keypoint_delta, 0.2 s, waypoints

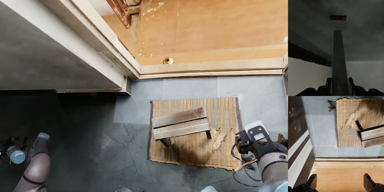R 134 693 65, 5 87 49, -99 -1 11, 88. L -1479 1060 105, -89 30 35, -36 0 -93, 34. Camera 1380, -32 90 30, 94 34 0

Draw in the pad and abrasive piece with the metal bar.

L500507499513501532489501469
